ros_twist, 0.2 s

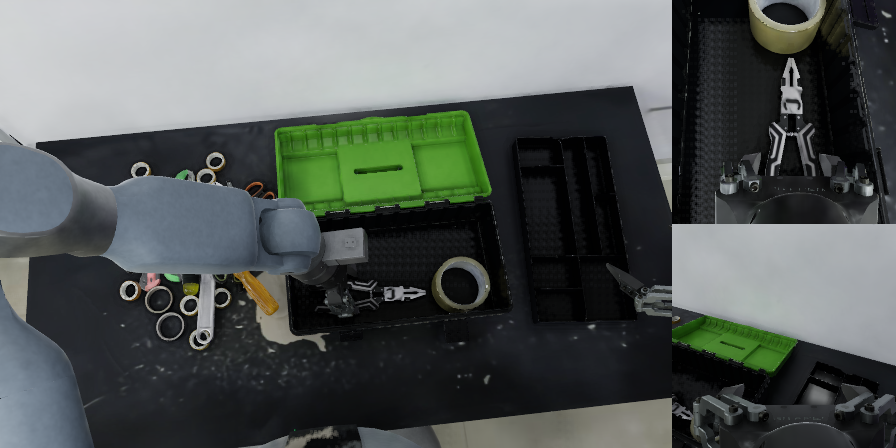R 302 -440 285, 74 33 -59, 40 -92 -1, 103. L 325 -72 21, -12 -33 -94, -99 8 10, 66. Camera 145 -18 1014, 30 -3 -95, -11 -99 0

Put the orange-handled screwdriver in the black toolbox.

right_twist: {linear: {x: 0.000, y: 0.000, z: 0.000}, angular: {x: 0.00, y: 0.00, z: 0.00}}
right_gripper: {position: 0.103}
left_twist: {linear: {x: -0.004, y: -0.003, z: 0.004}, angular: {x: -0.01, y: 0.00, z: -0.02}}
left_gripper: {position: 0.072}
